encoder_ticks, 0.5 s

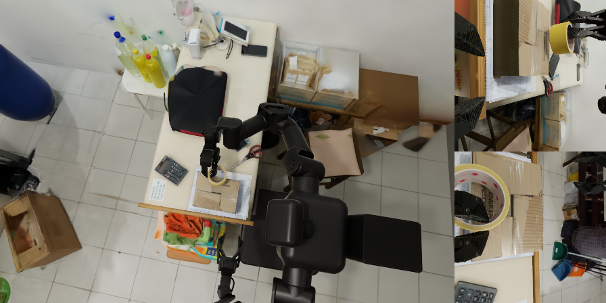R joints -30 -56 20 -125 -6 50 87, 394 -184 150, -1 57 -82, 100 -1 -2, 13. L joints 14 88 -19 -138 43 1 -32, 238 73 106, 0 -88 -47, -100 0 0, 62. Camera 272 34 1415, 4 -27 -96, -99 -16 0
1707,1410,2275,624,1976,2612,3034,13,2211,3051,1837,482,2534,2058,1679,62

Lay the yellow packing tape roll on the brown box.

1594,1499,2441,601,2008,2675,2994,0,2211,3051,1837,482,2534,2058,1679,62
